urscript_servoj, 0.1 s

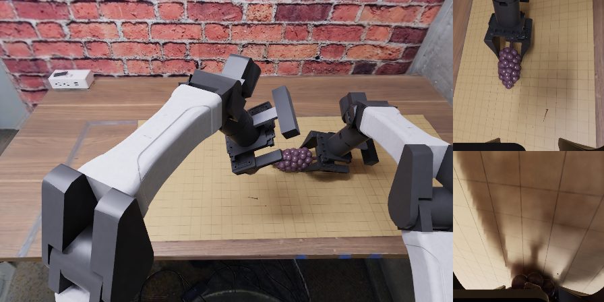R joints -3 148 129 -55 -20 87, 559 -178 26, 28 32 -90, -96 0 -29, 61. L joints -28 121 118 -56 18 57, 443 -6 169, 28 -51 -82, -96 -8 -28, 74. Camera 7 45 641, 69 -1 -72, -2 -100 -1
servoj([-0.0437, 2.5908, 2.2597, -0.9576, -0.3432, 1.5201]) # right
rq_move(43) # right
servoj([-0.4850, 2.1198, 2.0615, -0.9745, 0.3173, 0.9893]) # left
rq_move(0) # left

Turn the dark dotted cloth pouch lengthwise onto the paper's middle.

servoj([-0.0431, 2.5825, 2.2518, -0.9531, -0.3410, 1.5296]) # right
rq_move(0) # right
